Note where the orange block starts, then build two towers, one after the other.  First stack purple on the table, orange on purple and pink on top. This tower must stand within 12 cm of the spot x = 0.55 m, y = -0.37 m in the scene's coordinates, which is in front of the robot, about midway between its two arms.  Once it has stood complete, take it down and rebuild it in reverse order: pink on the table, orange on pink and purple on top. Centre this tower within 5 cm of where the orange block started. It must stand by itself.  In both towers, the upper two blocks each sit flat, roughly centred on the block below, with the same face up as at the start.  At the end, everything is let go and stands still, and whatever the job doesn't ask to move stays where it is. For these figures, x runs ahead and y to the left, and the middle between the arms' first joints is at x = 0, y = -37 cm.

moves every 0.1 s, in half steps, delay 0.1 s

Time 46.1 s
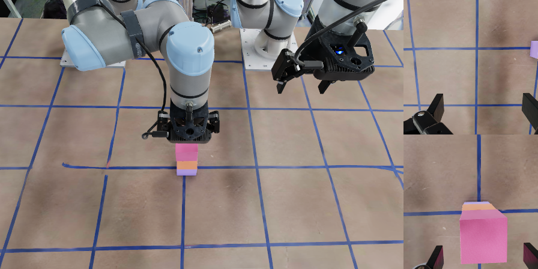C560 R499650335500600499400500496086 L560609344500600500400500496086

R496546500
R496546500
R498546500
R498544500
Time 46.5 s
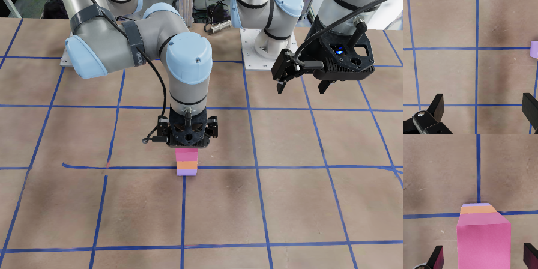C560 R499655335500600499400500496086 L560609344500600500400500496086

R498542500
R498536502
R498528502
R498518502500502500460
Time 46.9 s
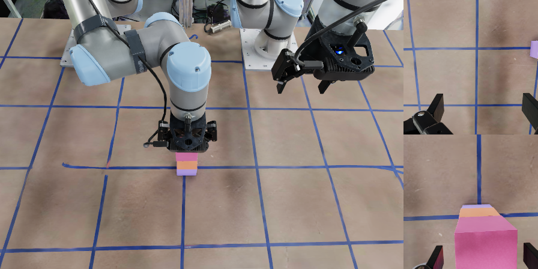C560 R499660335500600499400500496086 L560609344500600500400500496086

R498512502500502500460
R498508500500502500460
R498506500
R498504500502500500460
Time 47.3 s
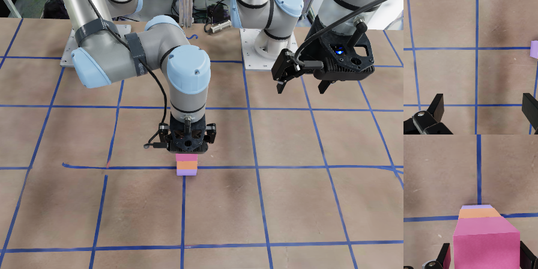C560 R499661335500600499400500497065 L560609344500600500400500496086

R498502500502500500460
R498502500502500500460
R500500502500500500460
R500498500500500500460
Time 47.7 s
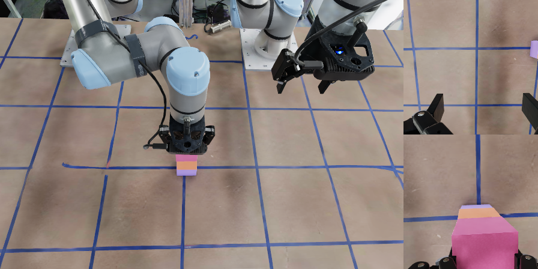C560 R499662335500600500400500497053 L560609344500600500400500496086

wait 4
R502482500
R502468500
R500438500
R500414500
R500400500
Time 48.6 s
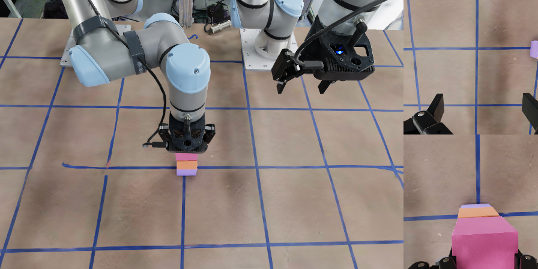C560 R499658335500600500400500497053 L560609344500600500400500496086

R500396500
R502418502
R502444502
R502468502
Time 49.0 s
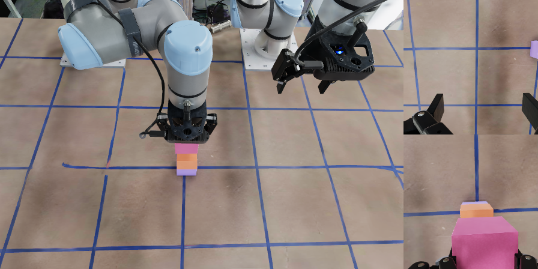C560 R499647335500600500400500497053 L560609344500600500400500496086

R500484502
R500492500
R500496500
hold
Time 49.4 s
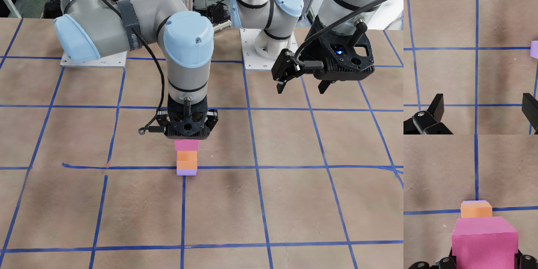C560 R499644335500600500400500497053 L560609344500600500400500496086

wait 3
R482512488
R431538452
R354578408
R263620368
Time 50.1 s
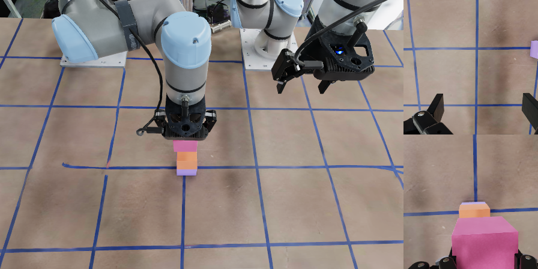C560 R496645333500600499400500497053 L560609344500600500400500496086

R289608389
R227634383
R290602419
R230624421
